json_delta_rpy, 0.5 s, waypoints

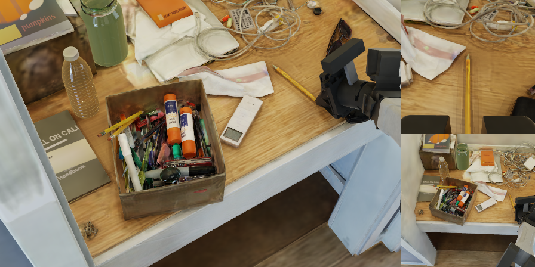R 583 -230 17, 81 17 -55, 23 -97 3, 4. Camera 72 322 940, 50 -25 -83, -45 -89 0

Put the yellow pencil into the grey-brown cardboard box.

{"arm": {"position": {"x": 12.9, "y": 23.5, "z": 109.3}, "rotation": {"roll": -2.6, "pitch": -5.8, "yaw": 0.3}, "grip": 0.00}}
